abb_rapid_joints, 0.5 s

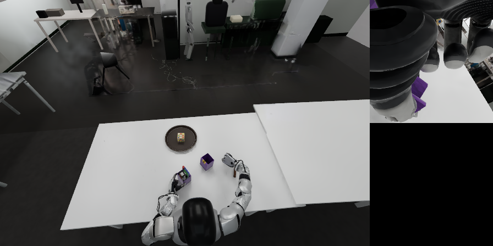R joints -47 -53 58 66 -87 -21 -51, 404 -282 39, 57 -29 -77, -50 -87 -5, 25, tips -6 -82 130, -8 -120 131, 4 -79 86, 19 -84 84, 33 -87 74. L joints 10 30 -38 -33 -7 38 37, 272 64 60, 48 -78 -39, 85 53 -1, 69, tips -18 59 138, -20 143 132, -1 79 85, 14 83 83, 28 83 77. Camera -73 42 1062, 64 -2 -77, -6 -100 -2
T_ROB_R: MoveAbsJ [-46.8,-52.7,58.2,66.1,-87.3,-21.1,-50.7], vmax, fine, tool0;
T_ROB_R: g_MoveTo 24.9;
T_ROB_R: Set_thumb [-6.4,-81.9,130.5];
T_ROB_R: Set_index [-7.9,-119.7,130.8];
T_ROB_R: Set_middle [3.8,-79.4,85.9];
T_ROB_R: Set_ring [18.6,-83.6,83.7];
T_ROB_R: Set_little [33.3,-87.4,73.7];
T_ROB_L: MoveAbsJ [10.4,30.2,-38.2,-33.0,-7.4,38.1,36.7], vmax, fine, tool0;
T_ROB_L: g_MoveTo 69.2;
T_ROB_L: Set_thumb [-18.3,58.6,137.8];
T_ROB_L: Set_index [-20.2,142.6,131.6];
T_ROB_L: Set_middle [-1.0,79.2,85.1];
T_ROB_L: Set_ring [13.9,82.6,83.2];
T_ROB_L: Set_little [28.3,82.8,76.7];

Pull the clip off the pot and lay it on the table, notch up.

T_ROB_R: MoveAbsJ [-47.1,-52.3,59.4,67.3,-87.8,-21.3,-51.4], vmax, fine, tool0;
T_ROB_R: g_MoveTo 0.0;
T_ROB_R: Set_thumb [-6.5,-81.7,130.6];
T_ROB_R: Set_index [-7.8,-119.2,130.7];
T_ROB_R: Set_middle [3.8,-79.4,86.0];
T_ROB_R: Set_ring [18.6,-83.6,83.9];
T_ROB_L: MoveAbsJ [10.8,30.1,-38.1,-32.8,-7.7,39.0,36.8], vmax, fine, tool0;
T_ROB_L: g_MoveTo 27.2;
T_ROB_L: Set_thumb [-18.3,58.4,137.8];
T_ROB_L: Set_index [-20.1,142.5,131.7];
